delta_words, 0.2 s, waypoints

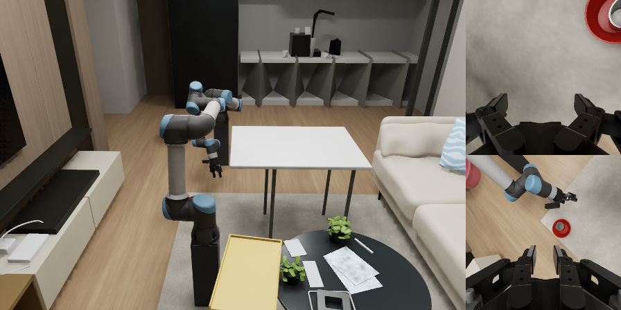R -237 818 2165, -7 87 48, 61 42 -67, 24. L -121 1394 2399, 22 91 -34, -54 40 73, 85. Camera 619, 0 45 89, 100 0 0

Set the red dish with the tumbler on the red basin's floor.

R right 0 tipaway 0 open 1 L left 92 down 71 away 18 tipnear 1 cw 9 tipright 2
